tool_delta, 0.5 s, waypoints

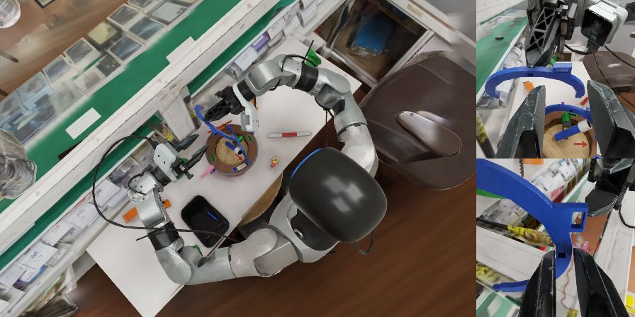R -74 666 265, -78 46 -42, -36 -89 -29, 12. L -92 660 203, 72 5 69, 69 -5 -72, 30. Camera 919, 0 97 24, 100 0 0

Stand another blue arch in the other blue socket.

R501502500499500500488 L500500536501501501501
